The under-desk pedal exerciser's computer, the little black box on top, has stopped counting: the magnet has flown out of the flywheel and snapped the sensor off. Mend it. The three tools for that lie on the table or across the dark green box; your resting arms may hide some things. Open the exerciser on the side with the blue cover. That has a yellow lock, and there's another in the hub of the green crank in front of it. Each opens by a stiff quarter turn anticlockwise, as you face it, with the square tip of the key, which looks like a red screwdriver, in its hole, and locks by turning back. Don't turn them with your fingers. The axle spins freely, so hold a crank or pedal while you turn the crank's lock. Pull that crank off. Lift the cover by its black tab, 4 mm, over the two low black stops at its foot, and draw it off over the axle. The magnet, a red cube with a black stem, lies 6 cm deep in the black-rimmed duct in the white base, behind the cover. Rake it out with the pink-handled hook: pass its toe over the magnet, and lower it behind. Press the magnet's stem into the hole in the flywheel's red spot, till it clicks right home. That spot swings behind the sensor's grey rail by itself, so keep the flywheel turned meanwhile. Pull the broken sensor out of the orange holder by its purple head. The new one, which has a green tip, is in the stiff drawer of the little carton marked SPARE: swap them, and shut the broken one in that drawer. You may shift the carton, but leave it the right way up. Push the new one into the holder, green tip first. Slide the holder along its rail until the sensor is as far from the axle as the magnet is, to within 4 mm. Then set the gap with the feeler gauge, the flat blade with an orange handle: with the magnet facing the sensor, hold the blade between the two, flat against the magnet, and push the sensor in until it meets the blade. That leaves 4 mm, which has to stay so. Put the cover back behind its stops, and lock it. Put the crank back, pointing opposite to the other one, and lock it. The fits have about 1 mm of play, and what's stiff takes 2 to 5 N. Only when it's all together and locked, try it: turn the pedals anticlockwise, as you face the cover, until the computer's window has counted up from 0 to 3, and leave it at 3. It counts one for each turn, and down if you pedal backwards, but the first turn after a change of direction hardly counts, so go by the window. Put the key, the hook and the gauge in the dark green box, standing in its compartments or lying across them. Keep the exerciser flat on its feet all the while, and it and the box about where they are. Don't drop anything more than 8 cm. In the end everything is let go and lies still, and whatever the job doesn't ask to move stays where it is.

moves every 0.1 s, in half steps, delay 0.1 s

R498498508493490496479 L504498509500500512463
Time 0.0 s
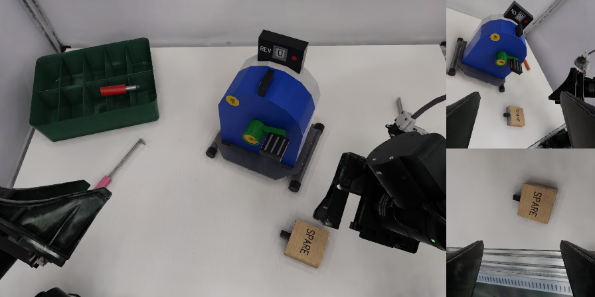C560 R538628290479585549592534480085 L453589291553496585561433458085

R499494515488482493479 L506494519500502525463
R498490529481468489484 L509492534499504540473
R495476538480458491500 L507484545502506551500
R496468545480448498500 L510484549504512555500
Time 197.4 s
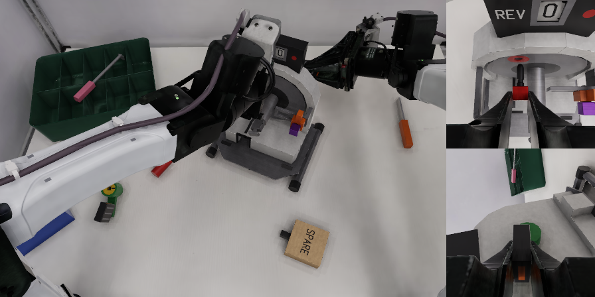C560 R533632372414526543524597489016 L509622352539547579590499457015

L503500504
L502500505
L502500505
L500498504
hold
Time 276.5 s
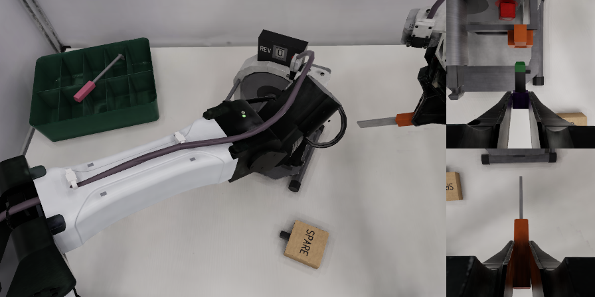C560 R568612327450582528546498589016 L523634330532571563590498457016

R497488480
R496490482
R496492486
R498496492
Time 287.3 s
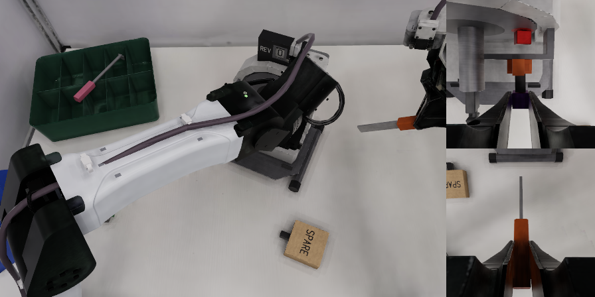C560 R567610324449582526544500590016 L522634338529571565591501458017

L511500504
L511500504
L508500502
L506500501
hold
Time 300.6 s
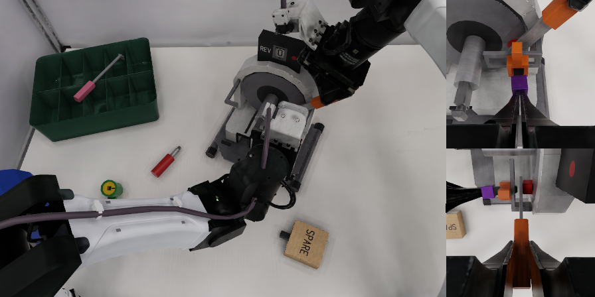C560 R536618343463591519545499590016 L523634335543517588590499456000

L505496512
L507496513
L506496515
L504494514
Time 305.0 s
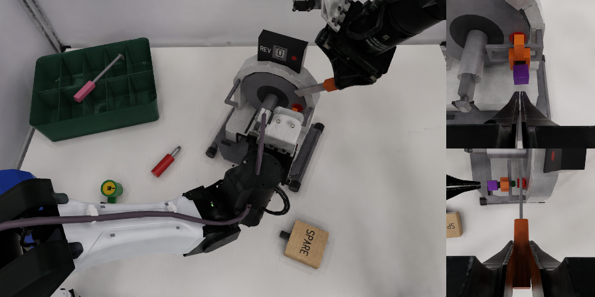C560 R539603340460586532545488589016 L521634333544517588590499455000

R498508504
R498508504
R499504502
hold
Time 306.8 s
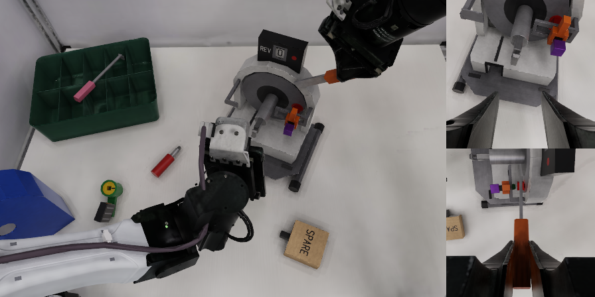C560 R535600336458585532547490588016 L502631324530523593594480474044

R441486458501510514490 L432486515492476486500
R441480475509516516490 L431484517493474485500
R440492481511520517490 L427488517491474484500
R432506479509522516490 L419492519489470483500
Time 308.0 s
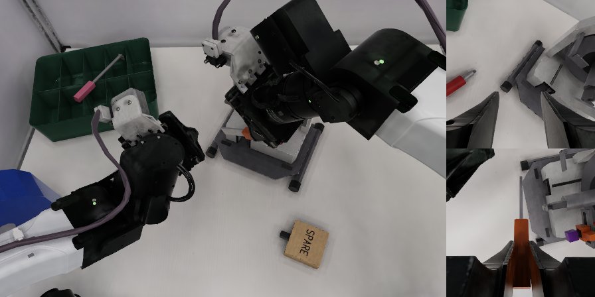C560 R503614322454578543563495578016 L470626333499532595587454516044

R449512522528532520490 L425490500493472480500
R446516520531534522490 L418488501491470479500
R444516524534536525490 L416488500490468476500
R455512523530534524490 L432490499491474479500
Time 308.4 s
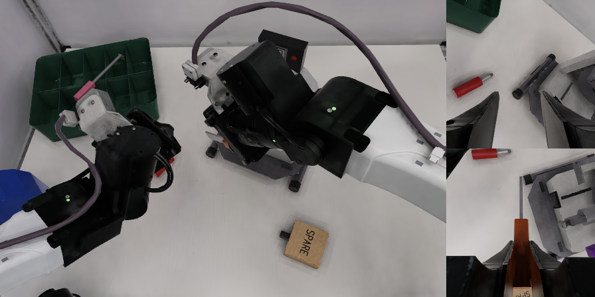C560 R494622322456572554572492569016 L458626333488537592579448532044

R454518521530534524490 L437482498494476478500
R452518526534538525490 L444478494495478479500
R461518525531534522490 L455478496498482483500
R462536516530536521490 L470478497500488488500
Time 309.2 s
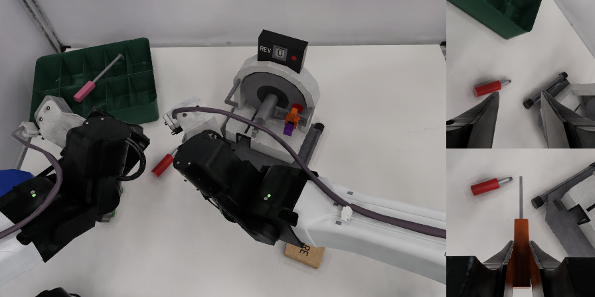C560 R482639319463553577587489549016 L447626332478544587567442546044

R478548499540548535490 L496480503
R486540492540548540490 L496486503
R494540485539546542490 L498494499
R499542477535544544490
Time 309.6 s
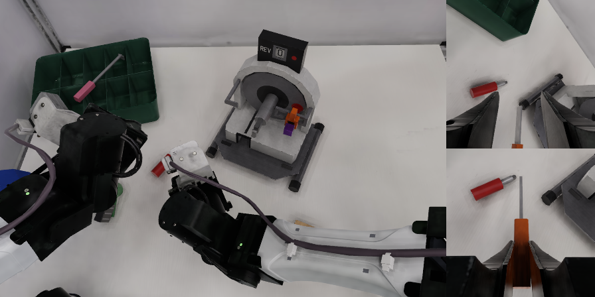C560 R477652315471538588594493534016 L447623333478543588566440545044

R503544474532540542490
R509522484525532537490
R515520493518526526490
R523518499514522517490
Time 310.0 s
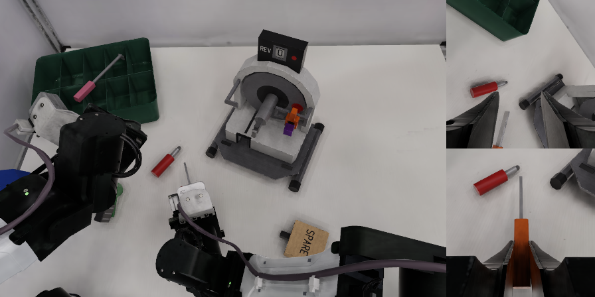C560 R475661310476526594597502525016 L447624333478543588566440546044

R525524500510520510490
R527536497508516502490
R527534492507514499490
R526522494507512499490
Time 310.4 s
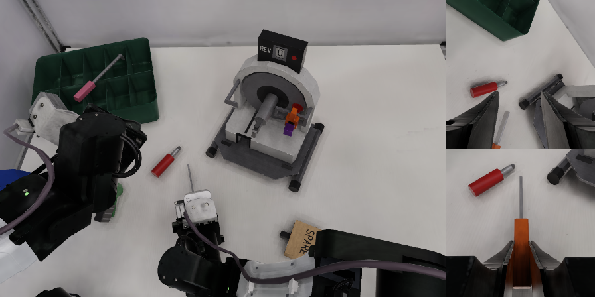C560 R475665311479523595598504520016 L447624333478543588566440546044

R527516497505510498490
R527516497504510497490
R529520497505510496490
R529526497504510493490
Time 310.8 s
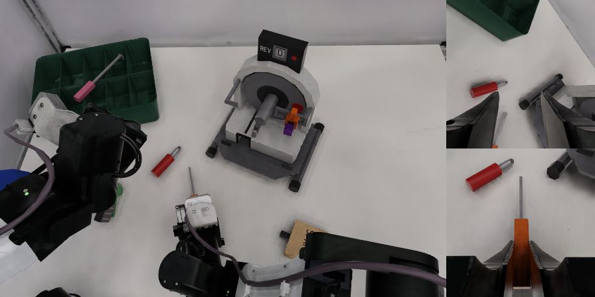C560 R475666310480523595598504520016 L447624333478543588566440546044

R530528498504510493490
R529522497504508493490
R527512497505508496490
R526506498504508497490
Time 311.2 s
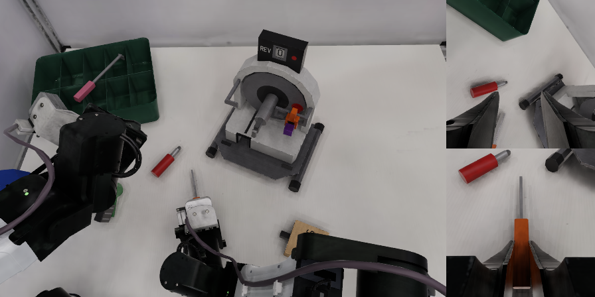C560 R476669310481523595598502519016 L447624333478543588566440546044

R526506498504508497490
R524506497504508497490
R524506497504508497490
R522504498504508497490
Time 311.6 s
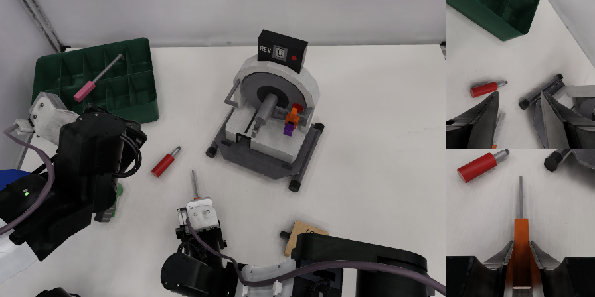C560 R478670310482523596598501518016 L447624333478543588566440546044

R514500499503506499490
R507498499
hold
hold
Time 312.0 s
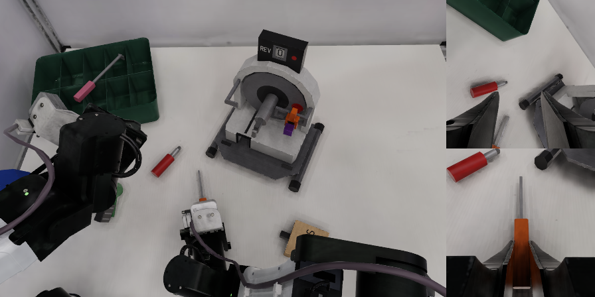C560 R479670310485522596599500516016 L447624333478543588566440546044

hold
hold
R498500499500500500528
R498500499500500500528
R497500501500500500526
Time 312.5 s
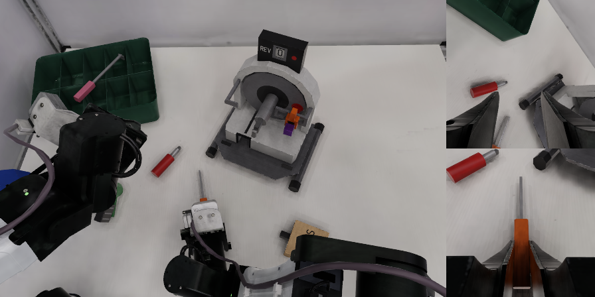C560 R480670310485522596599500515041 L447624333478543588566440546044

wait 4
R495470504501498507500
R494440506503498515500
R493434508503498515500
R509412516500498521521
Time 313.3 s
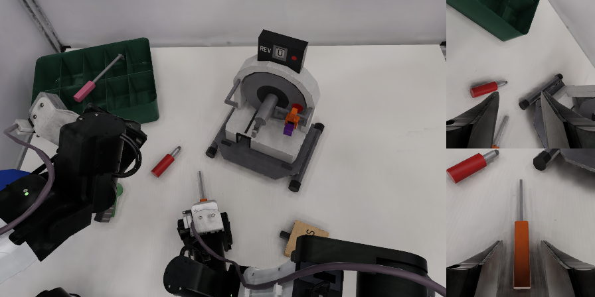C560 R479668310485521597599502515043 L447624333478543588566440546044

R523402524497498521521
R539400528494496519515
R559416534491496516500
R571436529487494511500
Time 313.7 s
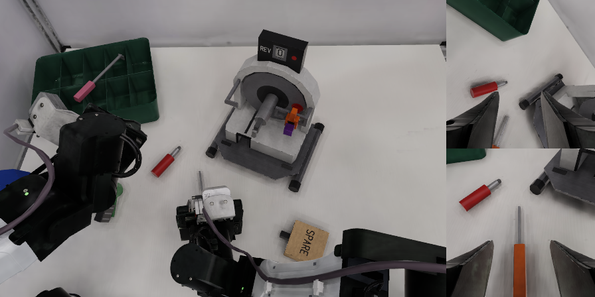C560 R483654314484519597598513514063 L447624333478543588566440546044

R577458522484492505500
R581474515482492504500
R584480509481490506500
R587488504478490506500
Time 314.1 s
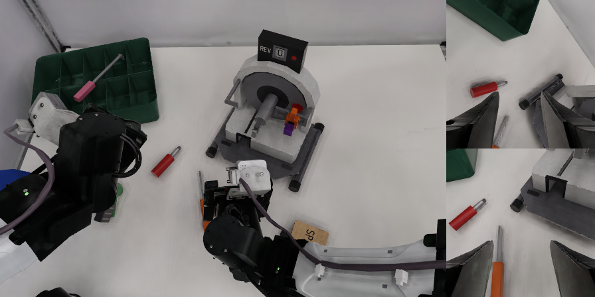C560 R496647318483524596598518513063 L447624333478543588566440546044

R588494505478492506500 L518510496498508504500
R587496509477494508500 L538520493494514506500
R587504507477494508500 L554530489491520509500
R563510502479492505500 L544532490491516509500
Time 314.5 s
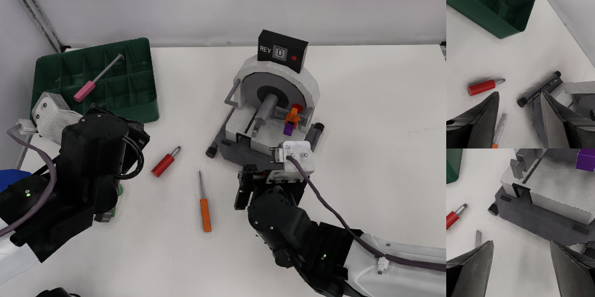C560 R511644321483530594597524509063 L451624332482543589568441542044

R562516495480494507500 L549540486487518511500
R564520492479494509500 L556542481489520512500
R582526492475496512500 L571550475485526515500
R566518493481498510500 L555542478489520512500
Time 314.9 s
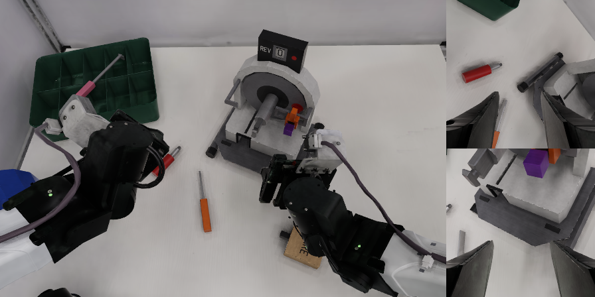C560 R523646322484537591596528505063 L460629329490547588575446537044

R556514494481496514500 L550542475489520512500
R551520494478496515500 L552542472489522512500
R565526497475500516500 L564552462487526516500
R552518497481500514500 L550546471488522514500
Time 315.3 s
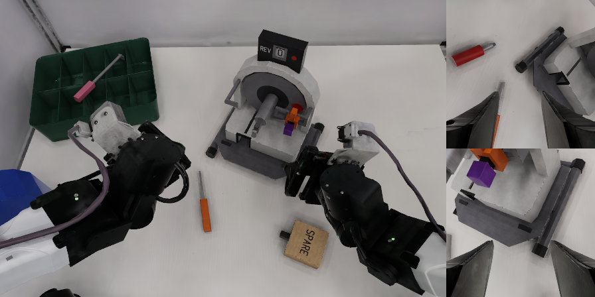C560 R534647324486543589594534498063 L469634325498550586582451531044

R540516494481496517500 L546548466489522517500
R537516495482496520500 L544550460489522517500
R546514500480498523500 L554558452487526520500
R554508509480502528500 L550578450484526525500
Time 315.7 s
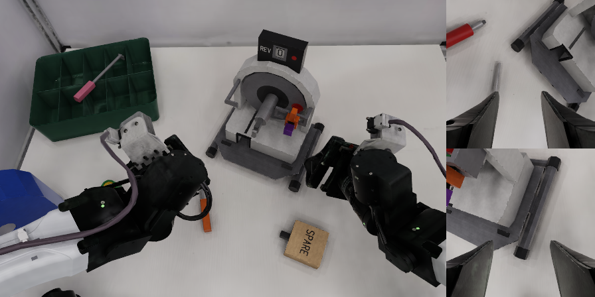C560 R543649326487549586591541490063 L478639319505554584588457523044

R548502513481500531500 L535590457482522529500
R537496516483500532500 L522590464483516532500
R532482533487498536500 L507592474483512532500
R528470552489496542500 L495592479483508532500
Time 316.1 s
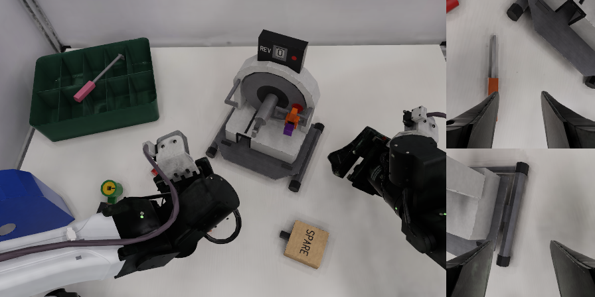C560 R554651329488555582584550478063 L483651314505561579594471517044

R522464555492494539500 L490578485485504528500
R517458561496492541500 L488554489488504521500
R509456562498486545500 L491532491493504512500
R508456564499486543500 L492516493496502507500
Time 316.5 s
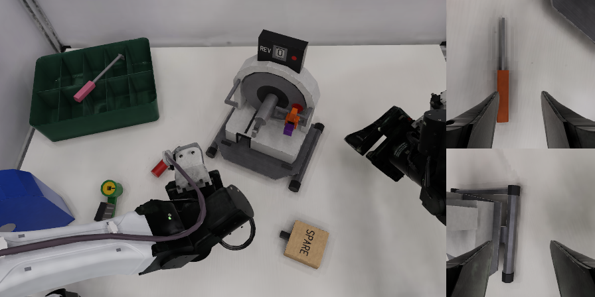C560 R561649338482557580573562472063 L483659313500565576597480517044

R508456573501484544500 L492512493496502507500
R500454580505480546500 L490514492496502507500
R491454570506478542500 L489514494496502507500
R481456576507472545500 L489514494496502507500
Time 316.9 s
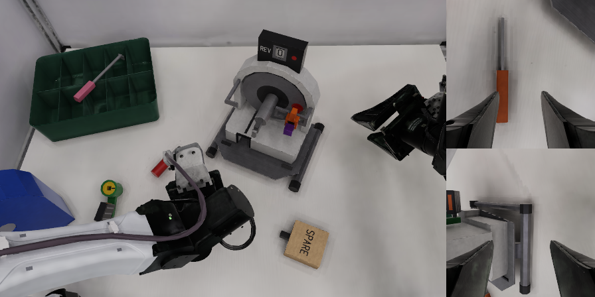C560 R565648350470556577561574470063 L483659313500565576596480517044

R468452578511466547500 L489514494496502507500
R467450564514470537500 L492512493494502506500
R457456558513466539500 L494510494495502504500
R445460550510464540500 L496506495
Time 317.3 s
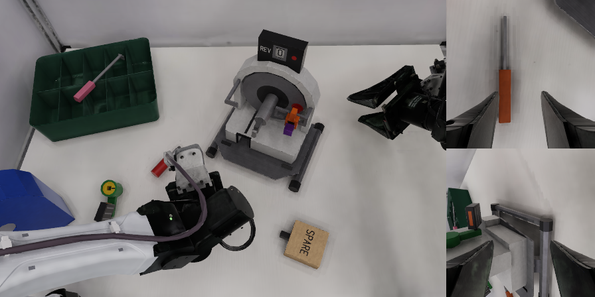C560 R562648359454551573549583474063 L482660312499565576597482517044

R428460556511456542500 L498504495
R413466550509452542500 L497502496
R424464527510460533500
R418462512509460530500
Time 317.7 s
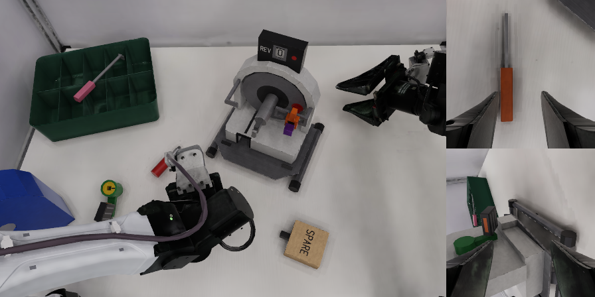C560 R554650369437542565538590479063 L482661312499566575597483516044

R425462504511462526500
R432464508510464524500
R440470506508468523500
R448472499507470520500
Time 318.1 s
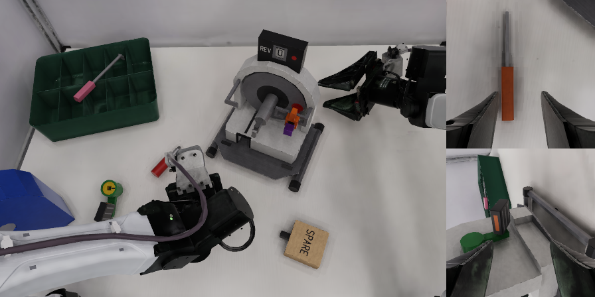C560 R545650371426536557532593482063 L482661312499566575597483516044

R458470498507474517500
R465470497507476515500
R468470496508478514500
R469472494508478514500
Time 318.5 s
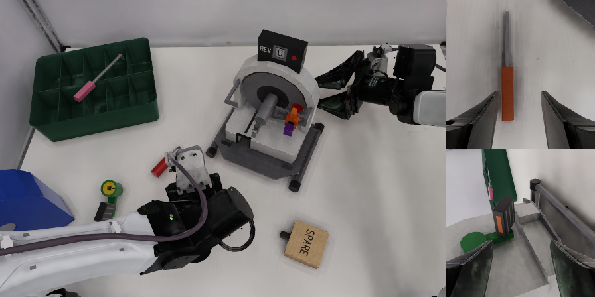C560 R540650371421533551528595483063 L482661312499566575597483516044

R469474494508478511500
R471474495508478511500
R475474495508482511500
R481474492508484511500
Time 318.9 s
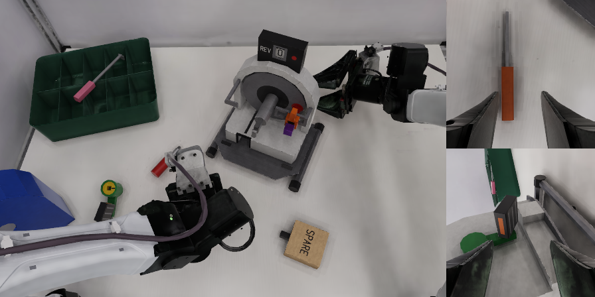C560 R537650372418530548526595485063 L482661312499566575597483516044

R489476492507486508500
R490476492508486507500
R490476492508488507500
R490478492508488507500
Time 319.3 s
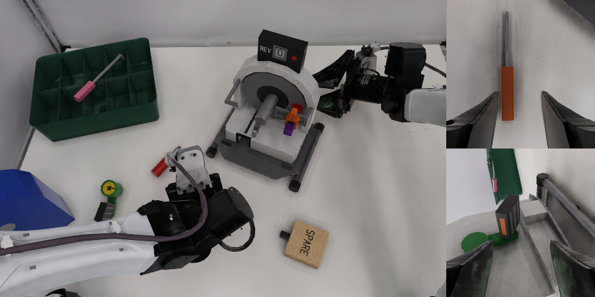C560 R537649371417529547525596485063 L482661312499566575597483516044

R492480493506490506500
R494484494507492504500
R496488498505494503500
R498496499
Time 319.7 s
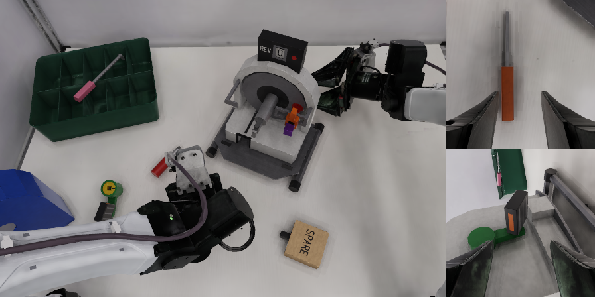C560 R536647371414526544523597489063 L482661312499566575597483516044

hold
hold
hold
hold
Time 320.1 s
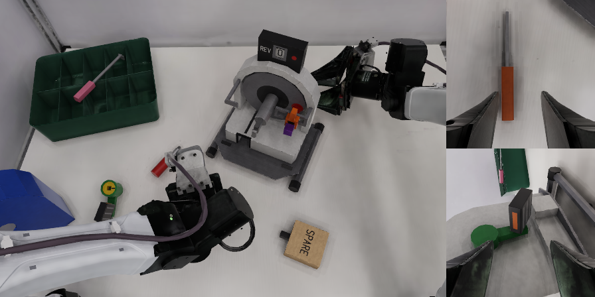C560 R536646371413525543523597490063 L482661312499566575597483516044

R495502504497502494500 L499512502500500504500
R490502506496500491500 L499524502497502510500
R484504509493500487500 L496536503495502513500
R483508511489502483500 L496548503493502517500
R483516511486504481500 L500538504495502513500
R485522510483504477500 L503524506498502508500
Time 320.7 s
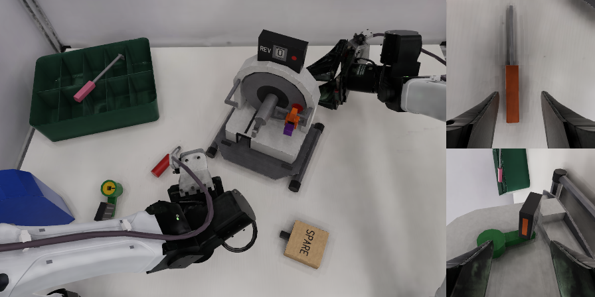C560 R532644373414529541528596491063 L481666311495569573598491516044

R478528511481504476500 L505510507
R472534514481504476500 L507506508
R462544516482506479500 L505508507
R456550517483506481500 L503508506
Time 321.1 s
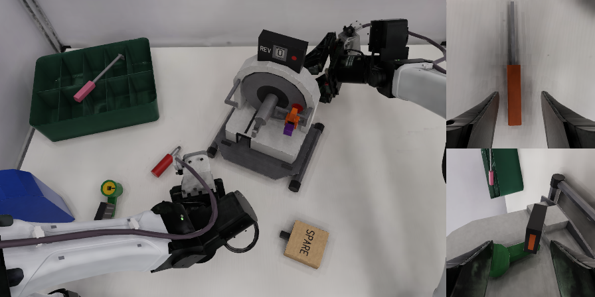C560 R526644376416537539536593489063 L481667311495568573599491515044

R473546512484508487500 L500518504497498505500
R491534509488508489500 L496524503495498509500
R506520506489508492500 L493532501494498511500
R511510506492508493500 L494532499494498511500
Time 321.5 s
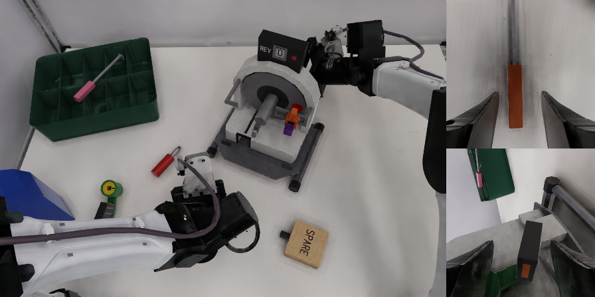C560 R521650376417542537539591485063 L480670311492570572599495515044

R512508507494508494500 L497520501496498507500
R511512504493508496500 L499514502
R510512503493508496500 L503506504
R510512503493506496500 L503504504
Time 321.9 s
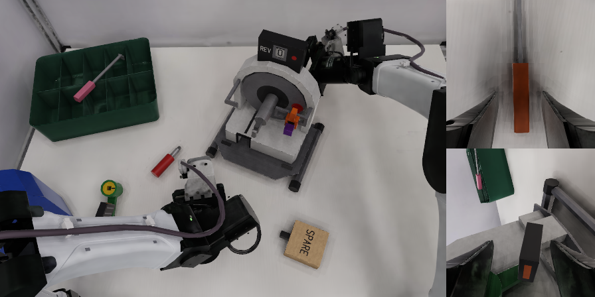C560 R521649377418543538540590485063 L479672311490570570599498515044

R508512502493506496500 L503504504
R506510501493504496500 L503506504
R504506502495504497460 L503506504499498502460
R502504501498502499460 L503506504499498502460
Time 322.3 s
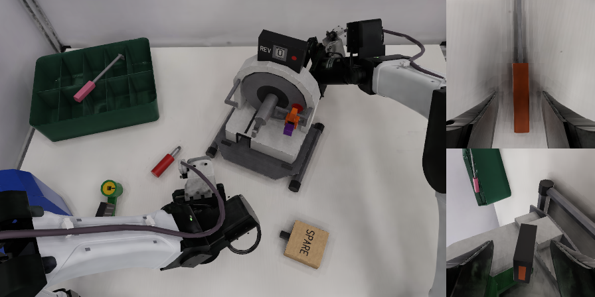C560 R522651377420545538542589482053 L479672311490570570599499515032

R499498502500500500460 L503504504500498500469
R499496502502500501481 L503504504500498500486
R499496502502500501486 L503504504500498500486
R499496502502498501491 L503502504500500500486
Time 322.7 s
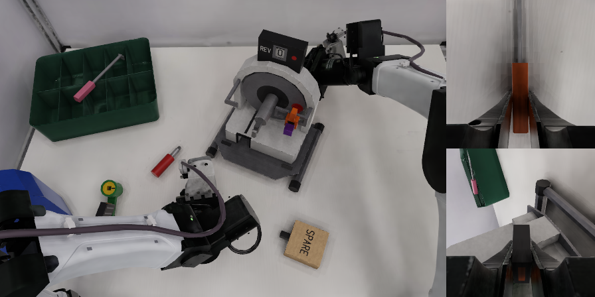C560 R522651377420546539542589480016 L480672311490570570599499515016

R499496502502498501491
R499496502504498502491
R488494505504498505490 L506474506503500490490
R479492509507498508490 L513444514510500482490
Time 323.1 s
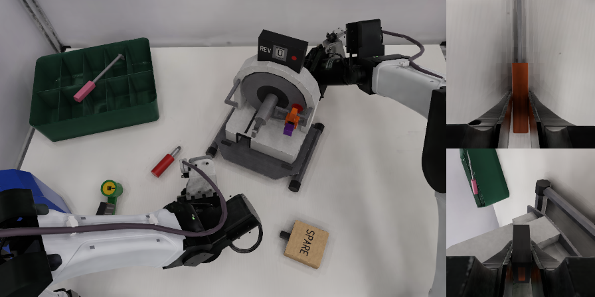C560 R522651377420546538542589480016 L480672311490570571599499515016

R479490509507498508490 L514442512510500482490
R479488514507500508514 L503424527510500485490
R479486514507500508500 L491418541508500493490
R476482514508500511500 L477414554507500499490
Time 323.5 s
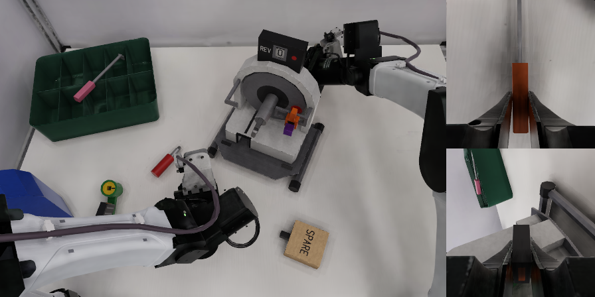C560 R520651379419543539539590481028 L480666315493568573598492517016

R476484510507498508491 L466414559505502507490
R479484505505498507489 L455422553502506513490
R484486500504496505492 L447430551499506518490
R486480501506496506500 L459448533499508515490
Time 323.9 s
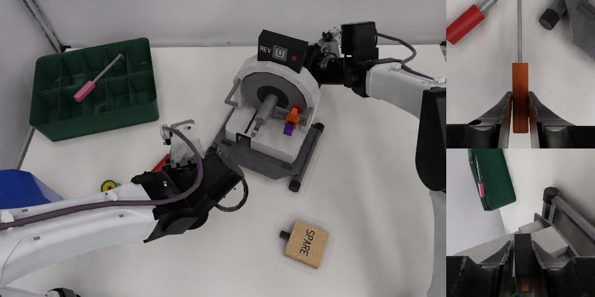C560 R519651380419542540537591481019 L474656325488567573598495521016

R486480501506496506500 L461448533496510516490
R486480501506496506500 L459446537494512515490
R487480500506496506500 L451436548492512514490
R489482499504496505500 L463444539497510510490
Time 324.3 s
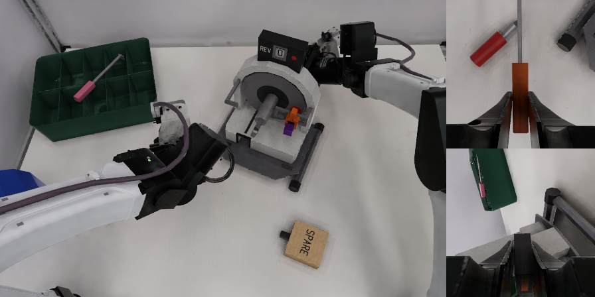C560 R518651380418541541537591482019 L466651332483568571598503521016

R492484498504498505500 L463448534494514511490
R494484499 L463452534492516510490
R496486500 L453444547490516510490
R498490499 L462450541494512506490
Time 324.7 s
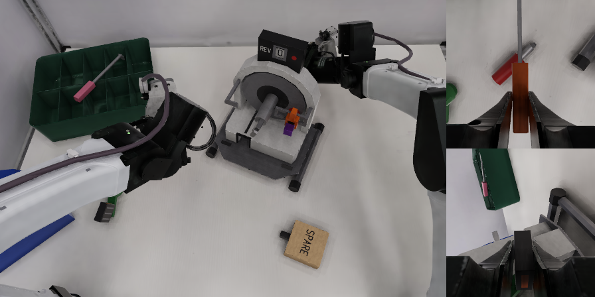C560 R517650380417539540535592483019 L459646339481570569598508519016

R503492499 L465458538492516507490
R503494499 L465470535489522508490
R503494499 L453468547486522508490
R503494499 L463470539492518507490
